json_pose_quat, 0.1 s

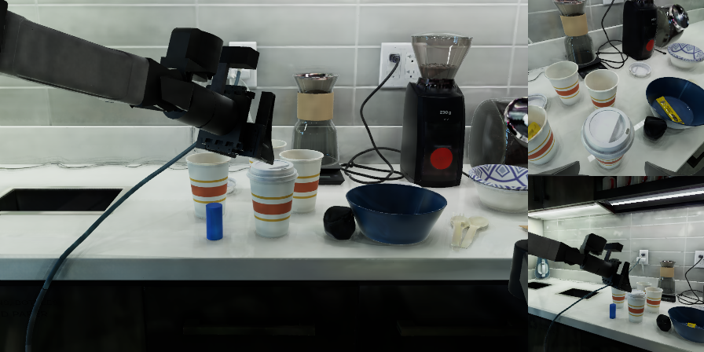R 543 1 161, 93 1 -38, 1 -100 0, 73. Camera -123 -501 374, 78 56 -28, 58 -81 0
{"arm": {"position": [0.543, 0.001, 0.161], "rotation": [0.001, -0.830, -0.004, -0.557], "gripper": 0.073}}

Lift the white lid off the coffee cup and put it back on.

{"arm": {"position": [0.557, 0.004, 0.146], "rotation": [-0.001, -0.830, -0.005, -0.558]}}
